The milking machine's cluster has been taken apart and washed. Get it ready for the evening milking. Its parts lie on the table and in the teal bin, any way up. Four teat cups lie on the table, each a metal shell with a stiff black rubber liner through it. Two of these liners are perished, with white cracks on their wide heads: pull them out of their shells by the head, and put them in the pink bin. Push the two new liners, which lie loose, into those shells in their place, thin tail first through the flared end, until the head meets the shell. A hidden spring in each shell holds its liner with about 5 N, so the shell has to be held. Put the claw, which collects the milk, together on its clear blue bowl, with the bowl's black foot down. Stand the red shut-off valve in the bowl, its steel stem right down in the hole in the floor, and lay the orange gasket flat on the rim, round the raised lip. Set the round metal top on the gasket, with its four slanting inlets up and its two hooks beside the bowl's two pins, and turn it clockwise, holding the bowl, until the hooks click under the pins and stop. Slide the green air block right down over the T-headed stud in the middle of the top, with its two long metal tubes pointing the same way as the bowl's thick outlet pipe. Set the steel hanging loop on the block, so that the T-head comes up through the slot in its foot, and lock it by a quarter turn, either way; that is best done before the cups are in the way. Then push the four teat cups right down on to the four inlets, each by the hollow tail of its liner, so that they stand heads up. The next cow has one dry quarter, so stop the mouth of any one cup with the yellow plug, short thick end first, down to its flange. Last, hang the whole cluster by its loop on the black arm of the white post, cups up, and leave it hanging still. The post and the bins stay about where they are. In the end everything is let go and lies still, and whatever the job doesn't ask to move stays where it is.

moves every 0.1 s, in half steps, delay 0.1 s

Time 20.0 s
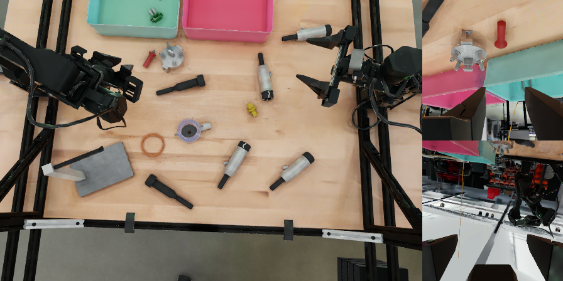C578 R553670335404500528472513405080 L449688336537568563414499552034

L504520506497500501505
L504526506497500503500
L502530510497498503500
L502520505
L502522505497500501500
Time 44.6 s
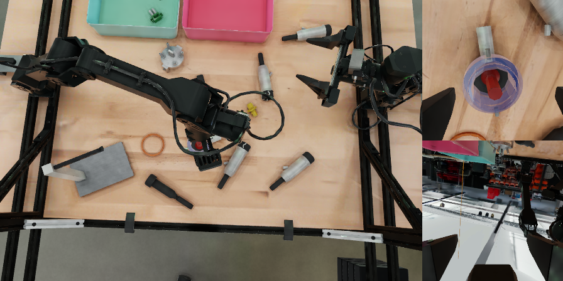C578 R553670335404500528472513405080 L494700291503600491528491404078

L490500502514486508500
L493500501509492504500
L496502500
hold
hold
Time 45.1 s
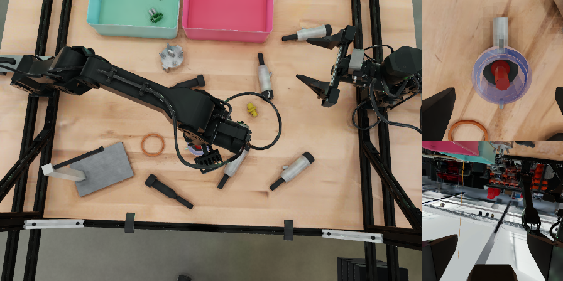C578 R553670335404500528472513405080 L492700291499600501536501407078

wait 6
L502510501
L502522501
L498530499
L500526500
L498520499500502500500
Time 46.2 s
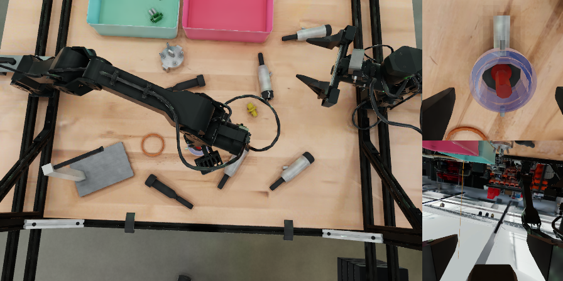C578 R553670335404500528472513405080 L491704291498600501536502407078

L499518502
L498518499
L500516500
L500512500498502499500
L499512502
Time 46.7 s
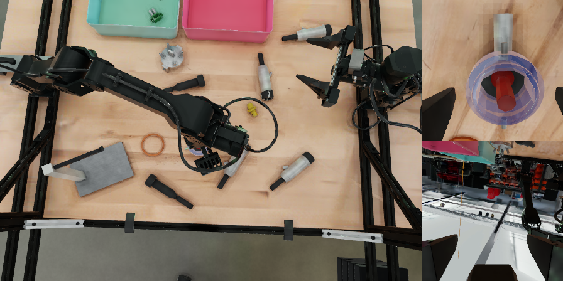C578 R553670335404500528472513405080 L491709291499600501536501407078

L498512499
L499510497
L500508500
L498510499
L498512499
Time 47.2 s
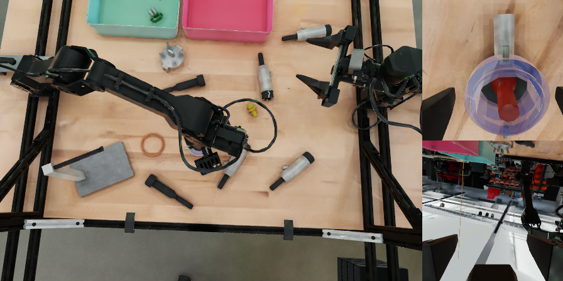C578 R553670335404500528472513405080 L491711292499600501535501406078

L498508499499502502460
L499504502501502503460
L500500500500500500460
L500500500500500500460
L498502499500500500460
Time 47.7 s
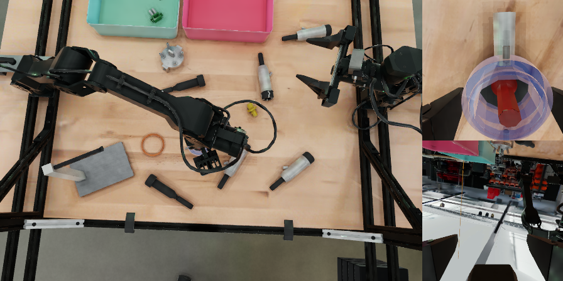C578 R553670335404500528472513405080 L491712292498600501534501406064

L500498500500500500460
L498488499
L500476500
L500480500
L500492500
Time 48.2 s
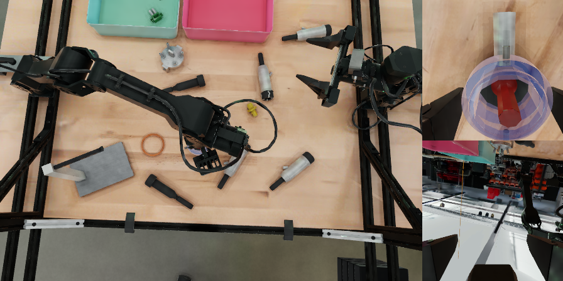C578 R553670335404500528472513405080 L491710292498600501534502406064

hold
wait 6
L498500504500508500490
L497500507500516500490
L497500512500524500490
L496500516503530499490
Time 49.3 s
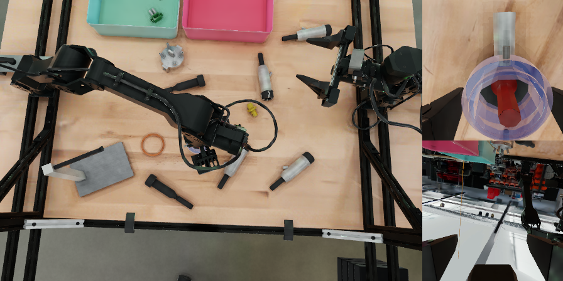C578 R553670335404500528472513405080 L491709293498600501528502404064

L494498519503534499490
L491500522503540499490
L490500524502544501490
L491500527502546501490
L488502528503548499490
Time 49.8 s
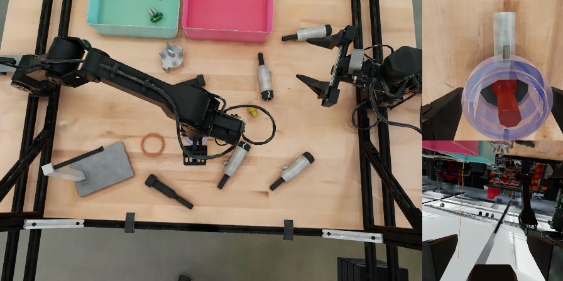C578 R553670335404500528472513405080 L489709298498600502490502400064

L488500528501550498490
L487502525503552499490
L486500527503550499490
L486502527503548499490
L485502524502546501490
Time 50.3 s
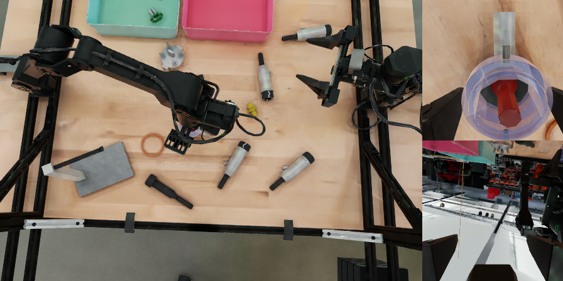C578 R553670335404500528472513405080 L487710304499600502453501412064

L487500521503542499490
L488502519503538499490
L490502518503532499490
L490502513502528501490
L493500510500520500490
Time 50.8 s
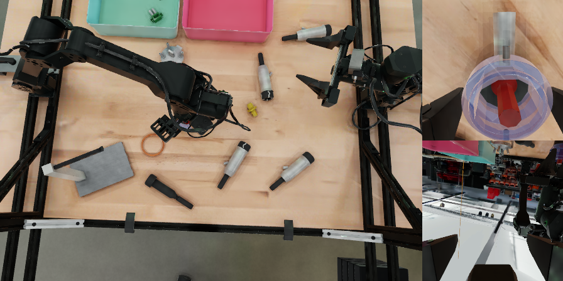C578 R553670335404500528472513405080 L484710309500600502427501432064

L497500507500512500490
hold
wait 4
L501502498
L501506498
L500510500
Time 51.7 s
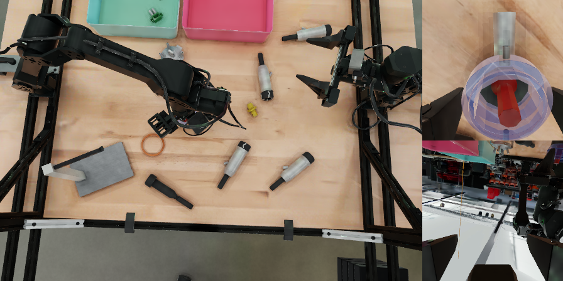C578 R553670335404500528472513405080 L484710310500600502422501438064

L499510502
L500508500
L500510500
L500512500
L503508499
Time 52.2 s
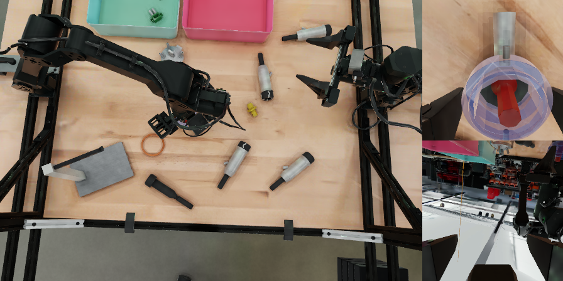C578 R553670335404500528472513405080 L484712310500600502422502438064

L500506500
L500500500
L500500500
hold
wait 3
L500502500500500500516
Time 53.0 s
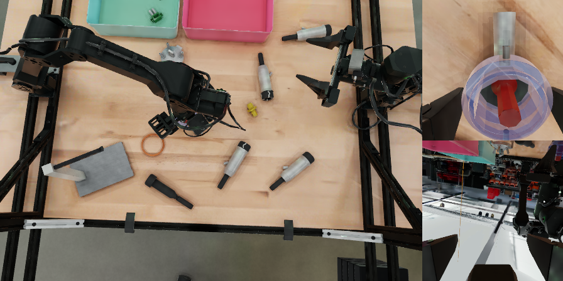C578 R553670335404500528472513405080 L484712310500600502422502438064

L500500500500500500516
L500502500500500500514
hold
hold
hold
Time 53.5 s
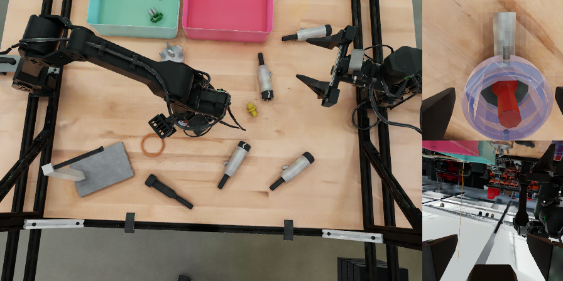C578 R553670335404500528472513405080 L484712310500600502422502438078

hold
L497464501
L497430501
L498430499
L497450501
L500452500
L500442500
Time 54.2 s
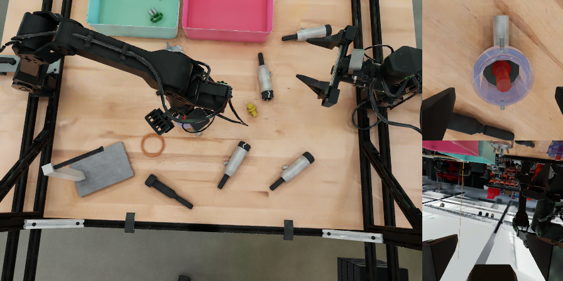C578 R553670335404500528472513405080 L484700310500600502422502438078

L500460500
L500486500
hold
hold
hold
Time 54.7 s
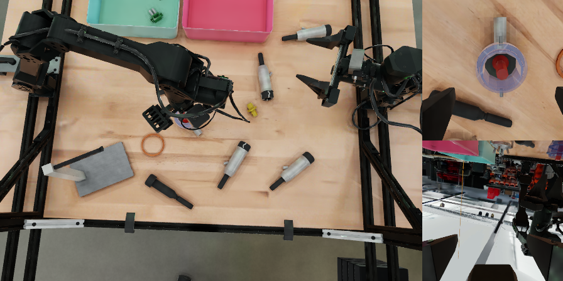C578 R553670335404500528472513405080 L484694310500600502422502438078

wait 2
L494502493
L481512477
L462524456500498500500
L444534442500496500500
L432540439498496499500
L426540443497496501500
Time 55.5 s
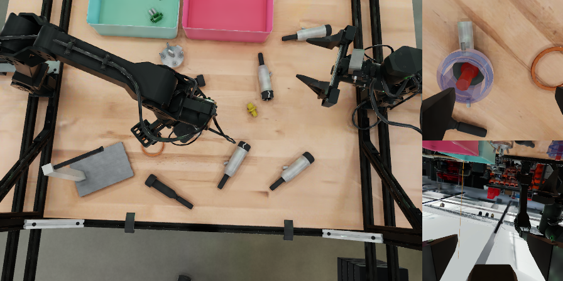C578 R553670335404500528472513405080 L475699301500600502423502437078

L429536453
L439530465500496500500
L461520479
L483508493
hold
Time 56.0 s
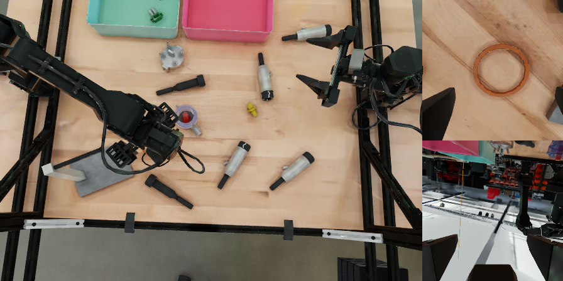C578 R553670335404500528472513405080 L460706292500600502425501434078

hold
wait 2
L501510498
L503524499
L502530501
L504532502
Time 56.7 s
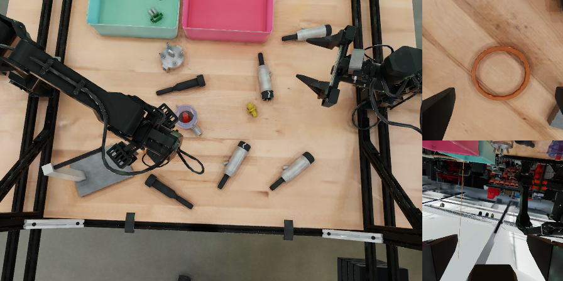C578 R553670335404500528472513405080 L461709292500600502425502434078

L502520501
L503520499
L503524499
L502532501
L502528501
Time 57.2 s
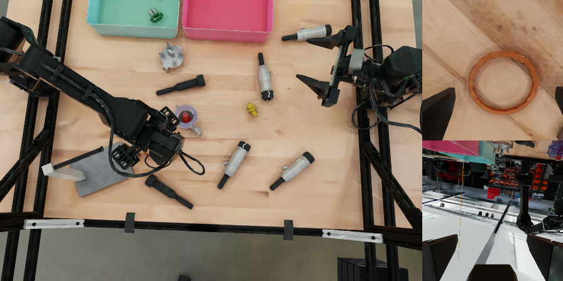C578 R553670335404500528472513405080 L461715292500600502425502434078

L502520501
L500510500500500500460
L500502500500502500460
L500502500500500500460
L500502500500500500460
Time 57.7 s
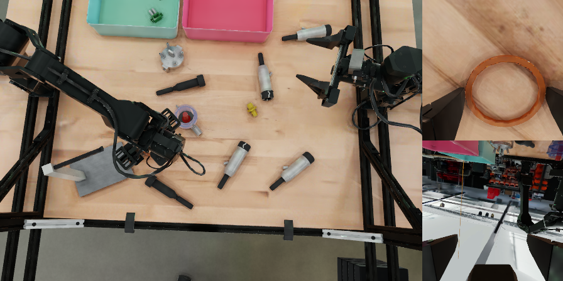C578 R553670335404500528472513405080 L461718292500600502424502435063

L500500500500500500460
L502500501500500500460
L497456501
L497410501
L500432500
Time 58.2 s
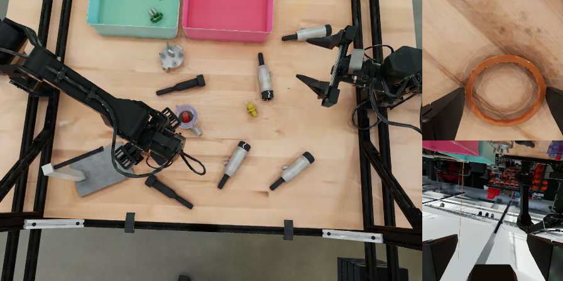C578 R553670335404500528472513405080 L461713292500600502424502435063

L500478500
L500502500
hold
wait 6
L513496505500494500490
L545482517499480497490
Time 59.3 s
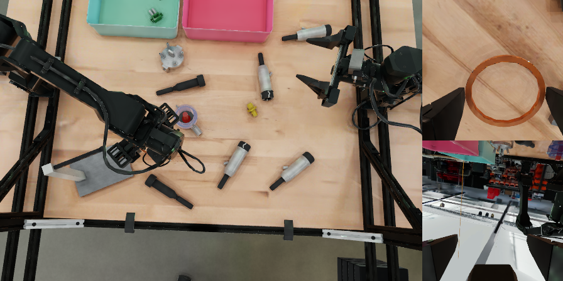C578 R553670335404500528472513405080 L461707292500600502425502434063

L580470536498464495490
L597462552496454494490
L589466557496456494490
L559478540497472497490
L523490516499488497490
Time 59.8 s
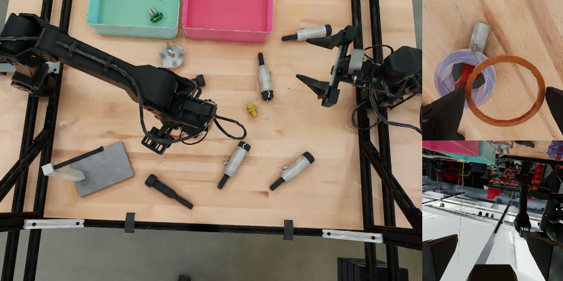C578 R553670335404500528472513405080 L480700302504600501449503414063

L504498500
hold
hold
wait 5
L505508515500492504490
L511524541501476509490
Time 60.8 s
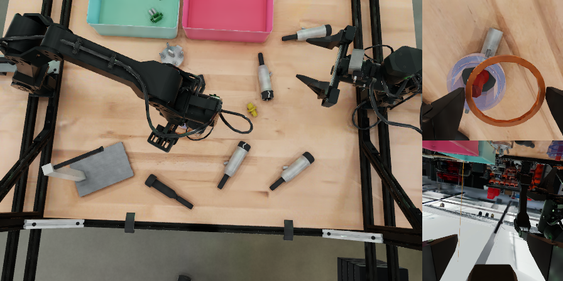C578 R553670335404500528472513405080 L482700304504600501451503413063

L512530549502472512490
L505518528501484507490
L501504507
hold
hold
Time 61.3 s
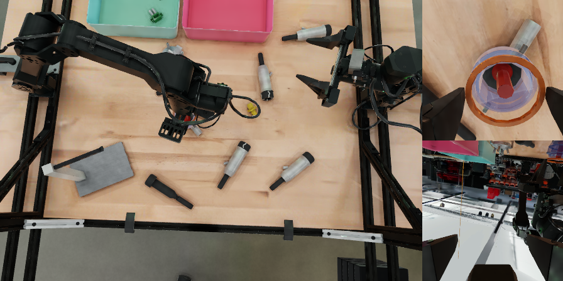C578 R553670335404500528472513405080 L483704310499600502464502407063

hold
L500502500499500497490
L498506499498500495490
L502508501496500494490
L503504499497500492490
L501508498
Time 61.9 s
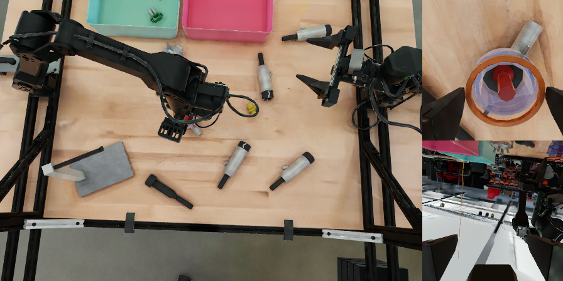C578 R553670335404500528472513405080 L483705311502600501464502407063

L500508500
L498510499
L500510500
L500508500
L500510500
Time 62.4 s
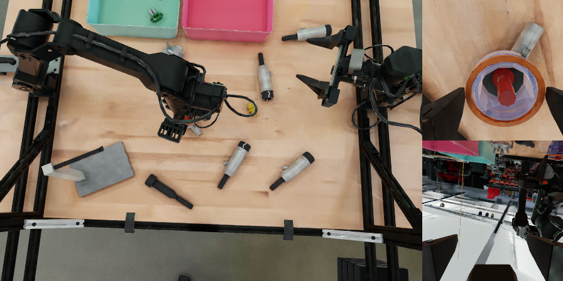C578 R553670335404500528472513405080 L483707310504600500464502407063

L498512499
L498510499
L500500500
L500500500
hold
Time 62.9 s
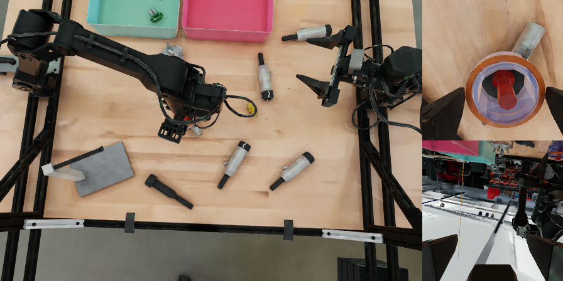C578 R553670335404500528472513405080 L483707310504600500464502407063

hold
hold
L500500500499500497514
L501502498499500497512
L498502499500500500510
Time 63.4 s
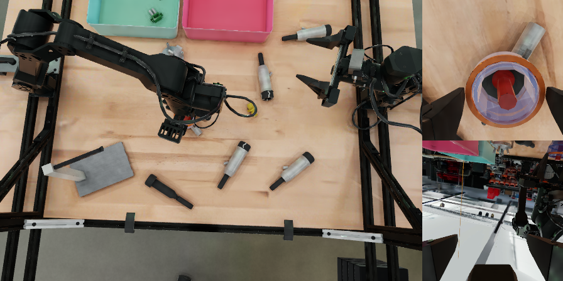C578 R553670335404500528472513405080 L484708310504600500464502407068

hold
hold
hold
L497470501
L495440502
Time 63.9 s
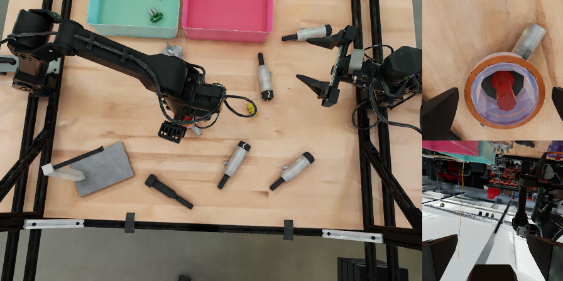C578 R553670335404500528472513405080 L484707310505600500464502407073

L497438501500500500460
L499454502500500500460
L500478500500500500471
L501492498500500500490
hold
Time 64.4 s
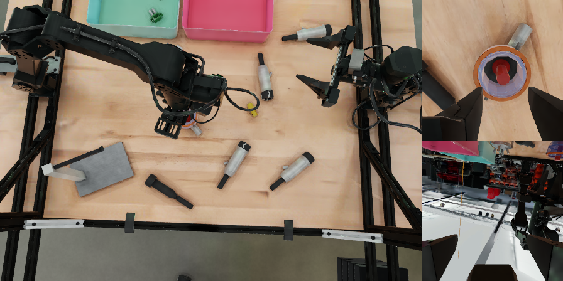C578 R553670335404500528472513405080 L483697311504600500464502407033

hold
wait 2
L499500508500494500500
L498500525500480500500
L499500549499460502500
L496500570497442503500
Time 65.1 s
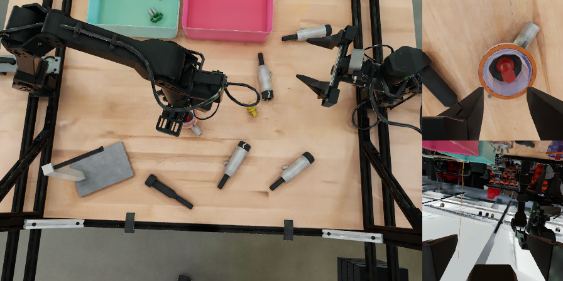C578 R553670335404500528472513405080 L483697314504600500472501404032

L491500587497430503500
L485500598497420503500
L480500600497414503500
L473502599497412503500
L469500593497416503500
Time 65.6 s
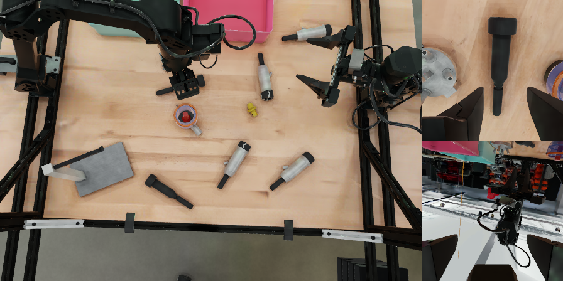C578 R553670335404500528472513405080 L479697336501600501537500407032

L467500584497424503500
L470500570497436503500
L476502553499450502500
L484502528499470502500
L493500510500488500500
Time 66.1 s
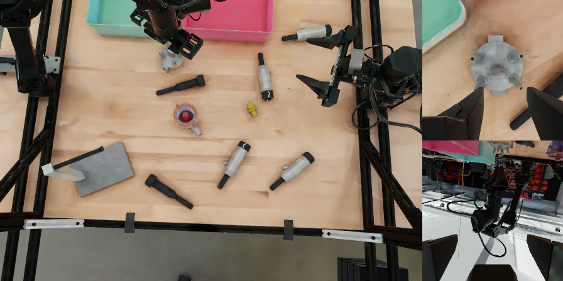C578 R553670335404500528472513405080 L472696354498600500582501442032

hold
hold
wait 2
L500512500
L500524500
L503530499
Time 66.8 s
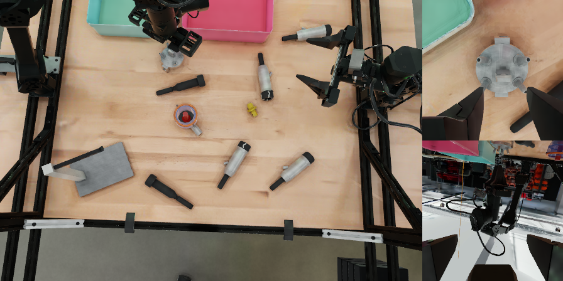C578 R553670335404500528472513405080 L471698354499600500583501444032

L500530500
L500520500
L501520498
L502526501
L500532500
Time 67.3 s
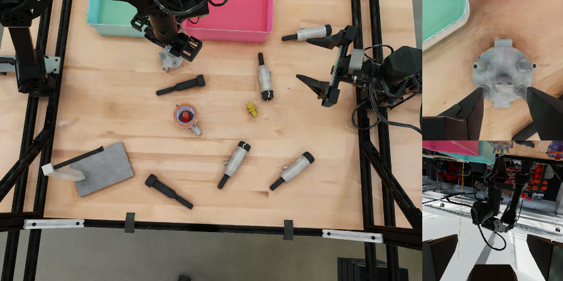C578 R553670335404500528472513405080 L471704354499600500583501444032

L500530500
L500522500
L502508501500500500468
L500502500500500500468
L502500501500500500481
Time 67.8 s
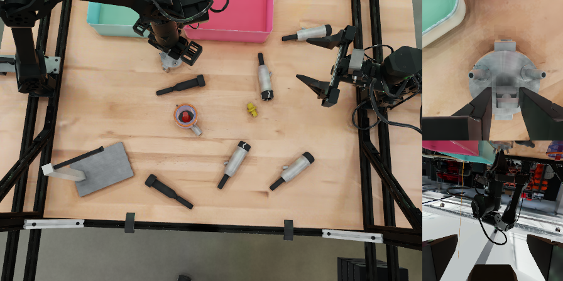C578 R553670335404500528472513405080 L471709354499600500583501444018

L500502500499500502485
L500500500500500500485
L500500500500500500485
L498456499
L498410499
